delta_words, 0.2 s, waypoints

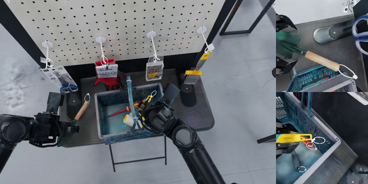R 25 794 299, -25 80 54, 79 50 -36, 20. L -291 806 207, 9 96 25, 99 -6 -11, 69. Camera 920, 0 91 42, 100 0 0

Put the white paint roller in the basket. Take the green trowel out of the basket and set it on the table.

R left 2 down 34 away 13 tipnear 8 cw 5 close 13 L left 10 down 49 tipnear 2 tipleft 2 close 12
